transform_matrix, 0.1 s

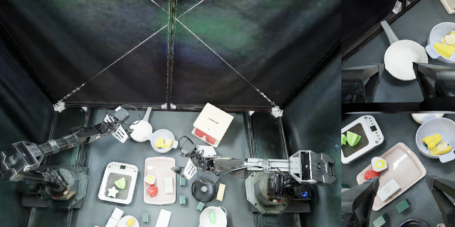R 89 -42 175, 24 69 -69, 83 -52 -23, 70. L 271 190 119, 47 -51 -72, -73 -69 1, 47. Camera -207 8 1260, 44 -1 -90, 2 -100 2
right matrix: 0.513 0.825 0.236 0.089 0.514 -0.516 0.685 -0.042 0.687 -0.230 -0.689 0.175; gripper: 0.070
left matrix: 0.502 -0.727 0.469 0.271 -0.520 -0.687 -0.508 0.190 0.691 0.012 -0.722 0.119; gripper: 0.047

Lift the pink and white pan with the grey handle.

right matrix: 0.465 0.863 0.198 0.118 0.543 -0.455 0.706 -0.049 0.699 -0.221 -0.680 0.207
left matrix: 0.473 -0.791 0.388 0.265 -0.661 -0.610 -0.437 0.173 0.583 -0.049 -0.811 0.121; gripper: 0.046
